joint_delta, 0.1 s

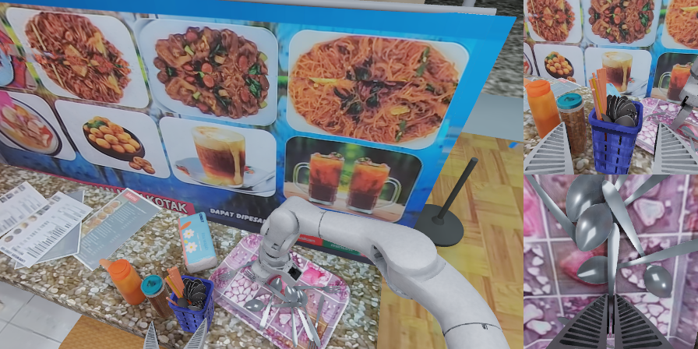R joints 34 -8 -103 -65 -78 63 12, 533 65 33, 13 16 -98, -79 61 0, 6. L joints 128 -4 -8 -163 -6 16 -5, 336 270 199, 93 3 -37, 4 -100 1, 119. Camera 20 46 1029, 71 1 -70, -1 -100 -3

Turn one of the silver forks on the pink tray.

R501448501419517445536494
